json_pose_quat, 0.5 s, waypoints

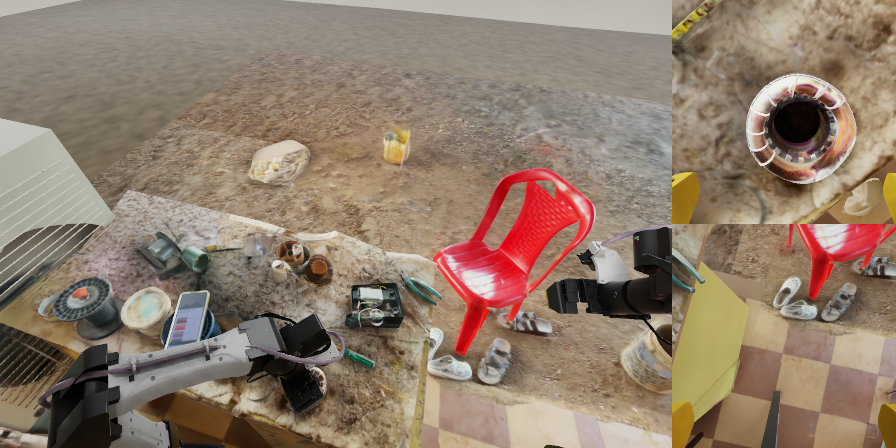R 276 -448 303, 47 -1 -88, 0 -100 1, 94. L 167 126 104, 13 -18 -97, -85 -53 -1, 94. Camera -76 48 851, 70 2 -71, 5 -100 2
{"right": {"position": [0.276, -0.448, 0.303], "rotation": [0.004, 0.970, -0.001, 0.242], "gripper": 0.094}, "left": {"position": [0.167, 0.126, 0.104], "rotation": [0.049, 0.868, -0.483, 0.101], "gripper": 0.094}}

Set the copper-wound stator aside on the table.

{"left": {"position": [0.163, 0.120, 0.105], "rotation": [0.056, 0.862, -0.494, 0.101]}}
